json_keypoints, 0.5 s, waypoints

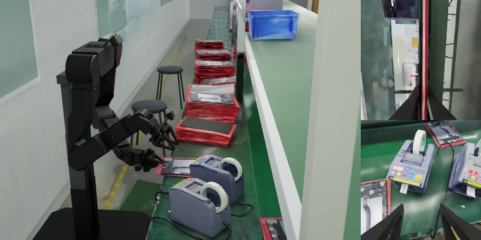R 380 -281 202, 78 -15 -61, -19 -98 0, 52. L 303 -47 6, 96 -28 -2, -2 0 -100, 8. Camera 544 -1771 857, -9 94 -34, 100 9 0
{"right": {"points": [286.6, -262.7, 275.3, 387.0, -245.4, 202.3, 373.2, -316.1, 202.1]}, "left": {"points": [187.8, -14.0, 7.8, 302.8, -47.3, -8.5, 303.3, -47.2, 19.9]}}

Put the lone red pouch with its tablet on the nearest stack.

{"right": {"points": [286.5, -262.7, 275.2, 386.8, -245.3, 202.2, 373.0, -316.2, 202.0]}, "left": {"points": [191.1, -12.1, 8.7, 306.3, -44.9, -3.7, 306.7, -45.0, 16.3]}}
